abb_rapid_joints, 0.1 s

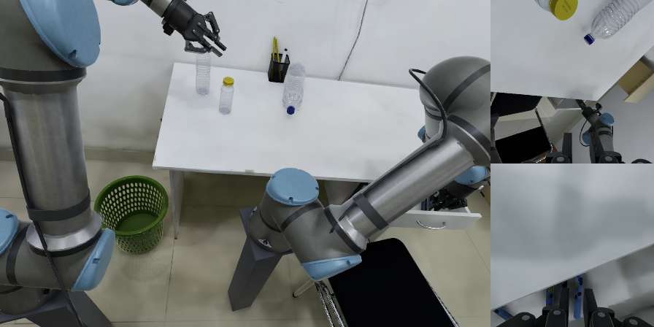R joints -170 -133 -92 -47 90 -39, -15 -974 647, 0 1 -100, -65 -76 -1, 16. L joints -109 -111 -84 -88 32 -34, 455 -229 1023, -35 -77 -53, 52 -63 57, 18. Camera -332 0 1478, 58 -29 -76, -28 -95 15
T_ROB_R: MoveAbsJ [-170.0,-133.1,-92.4,-46.5,89.7,-39.5], vmax, fine, tool0;
T_ROB_R: g_MoveTo 15.8;
T_ROB_L: MoveAbsJ [-108.5,-111.3,-83.6,-87.7,32.4,-33.9], vmax, fine, tool0;
T_ROB_L: g_MoveTo 18.5;

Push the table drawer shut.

T_ROB_R: MoveAbsJ [-170.0,-131.7,-92.1,-48.1,89.7,-39.4], vmax, fine, tool0;
T_ROB_R: g_MoveTo 15.9;
T_ROB_L: g_MoveTo 17.6;
